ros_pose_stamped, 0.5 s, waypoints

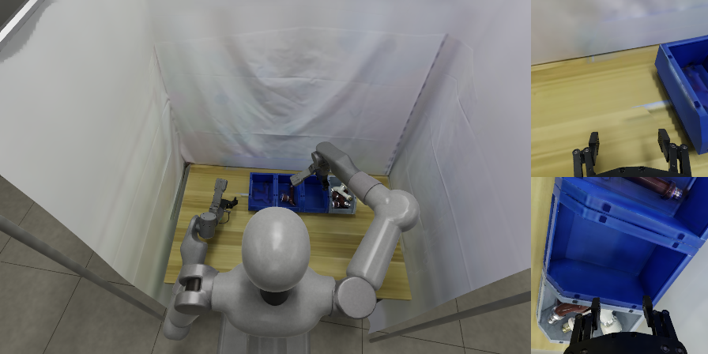R 554 -205 122, 15 -13 -98, 90 43 7, 51. L 458 218 89, 80 -12 -58, -15 -99 0, 70. Camera -190 33 1282, 55 1 -84, 7 -100 3
right_pose: {position: {x: 0.5539, y: -0.2051, z: 0.1219}, orientation: {x: 0.532, y: 0.841, z: -0.017, w: 0.097}}
right_gripper: {position: 0.0506}
left_pose: {position: {x: 0.4583, y: 0.2178, z: 0.0894}, orientation: {x: 0.888, y: -0.066, z: 0.454, w: 0.034}}
left_gripper: {position: 0.0704}

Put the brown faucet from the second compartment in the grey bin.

right_pose: {position: {x: 0.5301, y: -0.0776, z: 0.1217}, orientation: {x: 0.677, y: 0.724, z: 0.025, w: -0.131}}
right_gripper: {position: 0.0518}
